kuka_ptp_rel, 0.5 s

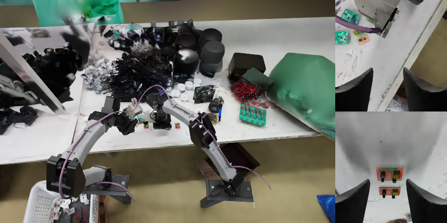R joints 47 145 128 -73 -1 -51, 338 17 27, -1 3 -100, 99 15 0, 54. L joints -11 69 51 -41 26 34, 257 204 140, 37 -51 -78, -80 -60 2, 45. Camera -173 14 1003, 53 0 -85, 4 -100 2

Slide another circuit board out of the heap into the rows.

R: PTP_REL {A1 -5.44, A2 -20.36, A3 -29.13, A4 12.26, A5 -8.11, A6 -4.71}
L: PTP_REL {A1 -5.15, A2 8.16, A3 5.81, A4 -2.55, A5 -5.65, A6 1.10}
